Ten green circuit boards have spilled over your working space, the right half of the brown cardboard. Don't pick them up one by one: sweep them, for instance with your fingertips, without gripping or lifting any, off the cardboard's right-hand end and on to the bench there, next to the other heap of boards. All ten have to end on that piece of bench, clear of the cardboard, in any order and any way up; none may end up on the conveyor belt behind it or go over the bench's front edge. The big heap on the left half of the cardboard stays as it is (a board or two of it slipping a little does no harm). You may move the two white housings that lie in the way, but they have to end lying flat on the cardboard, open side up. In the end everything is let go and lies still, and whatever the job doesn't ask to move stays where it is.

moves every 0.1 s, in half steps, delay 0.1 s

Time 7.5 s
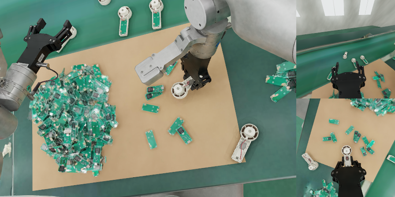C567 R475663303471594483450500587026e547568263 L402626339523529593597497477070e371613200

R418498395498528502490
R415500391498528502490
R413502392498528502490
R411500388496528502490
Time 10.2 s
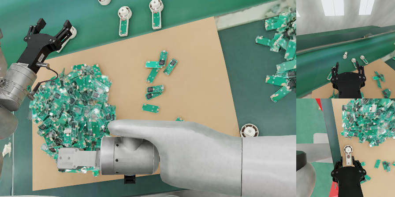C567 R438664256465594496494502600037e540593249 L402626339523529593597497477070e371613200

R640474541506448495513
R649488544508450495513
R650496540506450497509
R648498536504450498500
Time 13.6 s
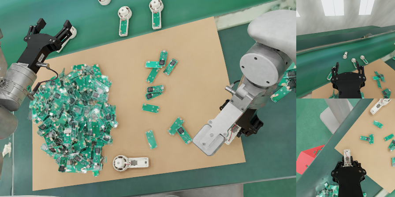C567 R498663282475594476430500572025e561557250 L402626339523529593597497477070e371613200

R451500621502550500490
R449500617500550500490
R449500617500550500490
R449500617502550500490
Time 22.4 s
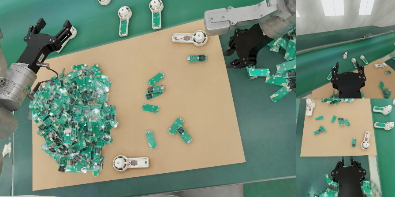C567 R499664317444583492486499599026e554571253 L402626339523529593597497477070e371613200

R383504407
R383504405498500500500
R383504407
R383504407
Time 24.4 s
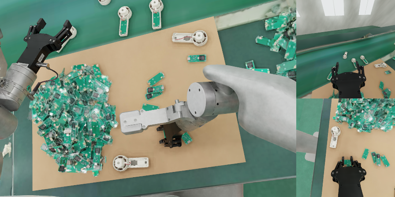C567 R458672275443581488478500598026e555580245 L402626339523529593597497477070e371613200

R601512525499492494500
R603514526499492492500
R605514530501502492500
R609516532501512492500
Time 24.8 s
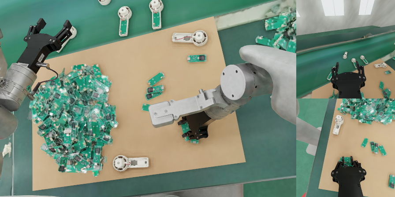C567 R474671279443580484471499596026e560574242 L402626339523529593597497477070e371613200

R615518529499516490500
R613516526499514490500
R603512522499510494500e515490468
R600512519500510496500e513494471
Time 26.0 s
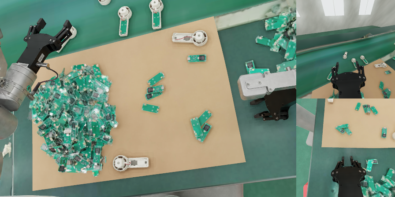C567 R514671288445583489482501598026e566567233 L402626339523529593597497477070e371613200

R496452502
R500482504
hold
hold
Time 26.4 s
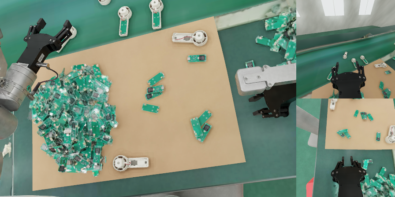C567 R513664288445583490482500598026e568564231 L402626339523529593597497477070e371613200

hold
R475500486500488500500
R447502475500476500500
R410502458500460500500
R393502450500452500500
R380500447500448502500
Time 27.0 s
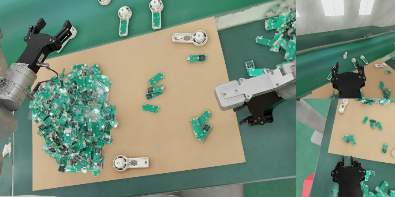C567 R502664282449583479463501593026e565566235 L402626339523529593597497477070e371613200

R382502447500450502500
R382508447500450502500
R385514449500448502500
R420532465500460502500
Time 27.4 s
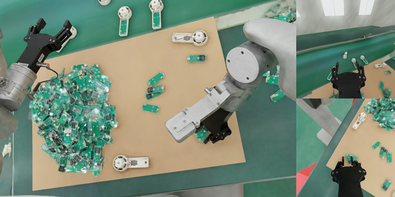C567 R477666270461583461430501571026e557574247 L402626339523529593597497477070e371613200

R456546482500472502500
R489540493498488500500e473508531
R496522498e486494521
R516508523
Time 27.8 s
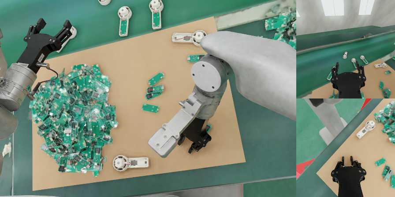C567 R472673268465583456422500563026e550578254 L402626339523529593597497477070e371613200

R523502534
R541502548502514500500
R550502562502526498500
R562502562500542498500e530476479
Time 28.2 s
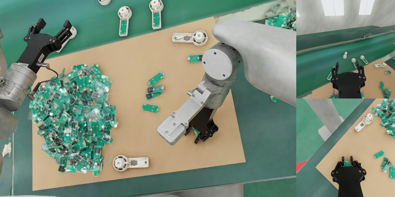C567 R477673275462582458426500567026e551576254 L402626339523529593597497477070e371613200

R564502558500554498500e537474466
R577504549500560498500
R578504541500560498500
R585508528500536496500
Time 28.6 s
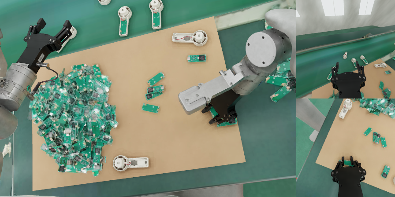C567 R490672288447582478460499592026e558572248 L402626339523529593597497477070e371613200

R589510524500510496500
R585510524
R579508529
R565506524
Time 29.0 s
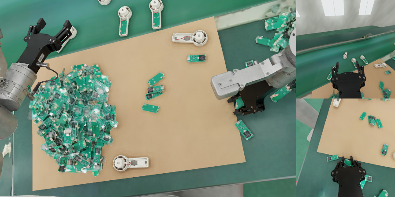C567 R504674292447582480464500593026e560571245 L402626339523529593597497477070e371613200

R546500522
R521490510
R506480503
R504456500
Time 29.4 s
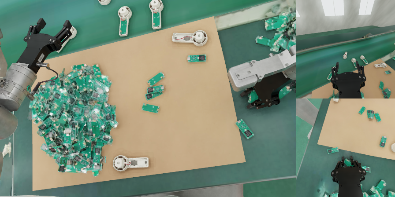C567 R510672294447582480464500593026e560570245 L402626339523529593597497477070e371613200

R500434498
R498452502
R500482504
hold
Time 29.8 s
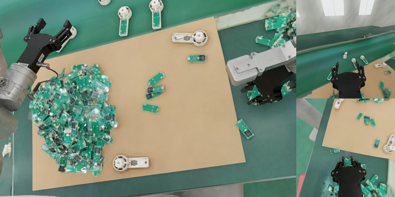C567 R510664294448583480465500594026e563566242 L402626339523529593597497477070e371613200

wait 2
R471502507500512500492
R439502516500524500492
R404502521502536500494
R382504527502544500500
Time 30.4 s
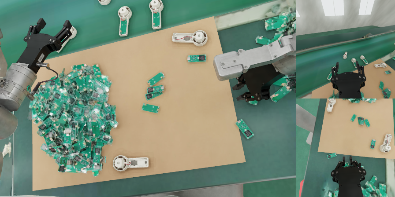C567 R502664298446583488478500597019e563566242 L402626339523529593597497477070e371613200

R368502525500544502500
R368504525500544502500
R368504525502544502500
R368504523502544502500
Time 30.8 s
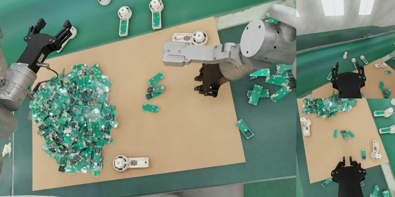C567 R478664306446584509513498599018e559572244 L402626339523529593597497477070e371613200

R365504521500544504500e443584515
R361504519500544504500e425602509
R359510515498546504500
R359514513498546504500
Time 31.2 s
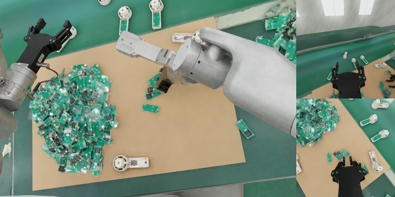C567 R451665314455583531550495586018e545589247 L402626339523529593597497477070e371613200

R400534505498534504500
R439552494498522504500
R481546492498512502500
R493528489
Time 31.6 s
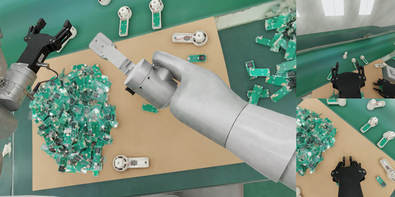C567 R439671316460583539565495576018e532602246 L402626339523529593597497477070e371613200

R516514480
R533512469498500500500
R554510455494500503500
R565508444492500503500
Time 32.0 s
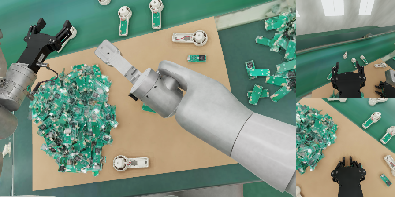C567 R442673311458582539565497576018e535602242 L402626339523529593597497477070e371613200

R573508441
R571508439
R574512437498488498500
R576512437498474498500
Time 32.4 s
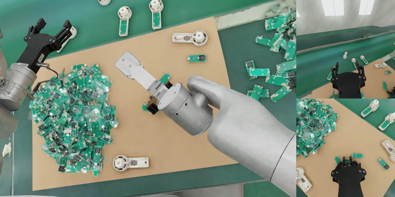C567 R453673301456582537564500577018e547596234 L402626339523529593597497477070e371613200

R585512444498460496500
R588508454500452496500
R595508467501454494500
R598508477501458494500
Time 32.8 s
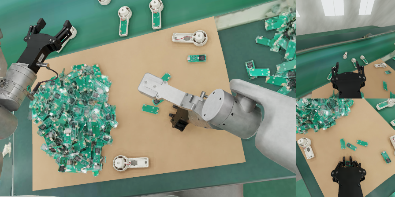C567 R466673289446581521537501593018e559583231 L402626339523529593597497477070e371613200

R599508483499476494500
R599506485500492496500
R597506481500494496500
R595506481500494496500
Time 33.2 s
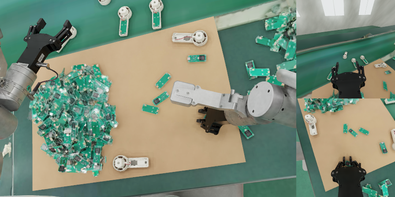C567 R484673286444582512521500598018e565573228 L402626339523529593597497477070e371613200

R593508483500482498500
R595508485500470498500
R594508493500468496500
R592510499499468494500e498504504
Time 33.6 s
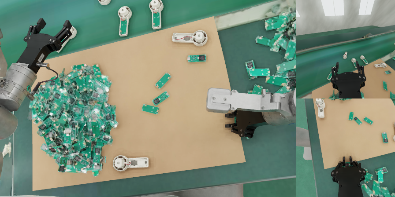C567 R500674282442582503504500600018e568568225 L402626339523529593597497477070e371613200

R575506505500472496500e497510506
R553502507500480500500
R520490502500492500500
R500478504
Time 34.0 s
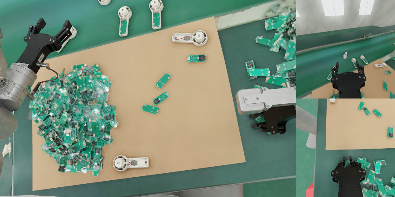C567 R513674282444583492487501599018e567568226 L402626339523529593597497477070e371613200

R488452501502504500500
R490434501502506500500
R498454502
R502484502
